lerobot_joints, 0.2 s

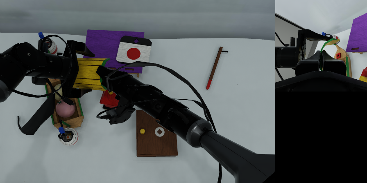R joints 35 124 -78 -30 -32 -99, 429 123 227, 56 80 -22, 31 -45 -84, 3. L joints -5 114 -81 -35 45 -67, 445 173 184, 31 -45 -84, -93 3 -36, 92. Camera 163 18 791, 36 2 -93, 6 -100 0
{"right_j1.pos": 34.6, "right_j2.pos": 124.0, "right_j3.pos": -78.5, "right_j4.pos": -30.1, "right_j5.pos": -32.4, "right_j6.pos": -98.8, "right_grip.pos": 3, "left_j1.pos": -5.4, "left_j2.pos": 113.7, "left_j3.pos": -80.6, "left_j4.pos": -35.1, "left_j5.pos": 45.2, "left_j6.pos": -66.6, "left_grip.pos": 92}

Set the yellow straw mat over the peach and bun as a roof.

{"right_j1.pos": 34.6, "right_j2.pos": 124.0, "right_j3.pos": -78.5, "right_j4.pos": -30.1, "right_j5.pos": -32.4, "right_j6.pos": -98.8, "right_grip.pos": 0, "left_j1.pos": -5.4, "left_j2.pos": 113.7, "left_j3.pos": -80.6, "left_j4.pos": -35.2, "left_j5.pos": 45.2, "left_j6.pos": -66.4, "left_grip.pos": 86}
